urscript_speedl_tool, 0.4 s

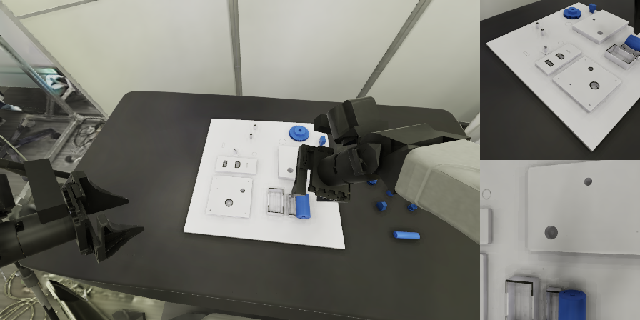R 135 442 180, -20 92 34, 97 24 -9, 62. L -240 395 125, 66 51 55, 65 -2 -76, 74. Camera 515, -4 84 54, 100 4 0

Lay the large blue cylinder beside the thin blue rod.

speedl(in_tool([-0.010, 0.008, 0.032, 0.01, -0.02, -0.01]), a=5) # right
rq_move(69) # right
speedl(in_tool([0.000, 0.000, 0.000, 0.00, 0.00, 0.00]), a=5) # left
rq_move(0) # left
